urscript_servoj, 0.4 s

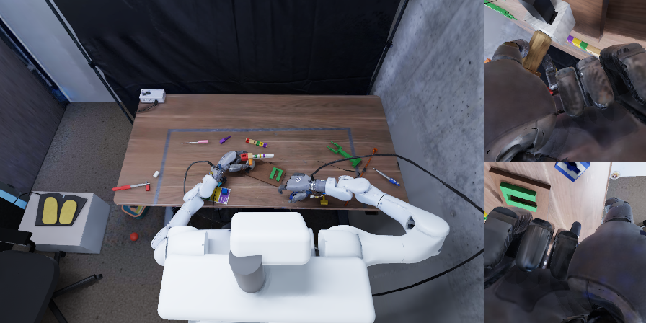R joints -59 -88 -32 -120 -31 27 -4, 325 -142 84, -6 22 -97, -74 -66 -11, 46, tips -56 -137 240, -52 -192 241, -25 -147 137, -3 -149 133, 15 -155 126. L joints 51 31 31 -75 12 -29 5, 529 28 72, 8 -86 -50, 100 9 0, 19, tips -69 152 225, -70 181 226, -35 153 129, -16 156 127, 5 164 120. Camera -160 41 1321, 48 2 -88, -1 -100 -2
servoj([-1.0230, -1.5379, -0.5498, -2.1023, -0.5478, 0.4743, -0.0618]) # right
rq_move(133) # right
set_thumb([-0.056, -0.137, 0.240]) # right
set_index([-0.052, -0.192, 0.241]) # right
set_middle([-0.025, -0.147, 0.137]) # right
set_ring([-0.003, -0.149, 0.133]) # right
set_little([0.015, -0.155, 0.126]) # right
servoj([0.8932, 0.5366, 0.5462, -1.3130, 0.2010, -0.5014, 0.0941]) # left
rq_move(202) # left
set_thumb([-0.069, 0.152, 0.225]) # left
set_index([-0.070, 0.181, 0.226]) # left
set_middle([-0.035, 0.153, 0.129]) # left
set_ring([-0.016, 0.156, 0.127]) # left
set_little([0.005, 0.164, 0.120]) # left

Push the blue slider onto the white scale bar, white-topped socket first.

servoj([-1.1313, -1.4578, -0.4157, -2.0238, -0.5304, 0.5505, 0.0270]) # right
rq_move(125) # right
set_thumb([-0.056, -0.138, 0.240]) # right
set_index([-0.052, -0.192, 0.240]) # right
servoj([0.8909, 0.5352, 0.5494, -1.3110, 0.2009, -0.5017, 0.0897]) # left
rq_move(255) # left
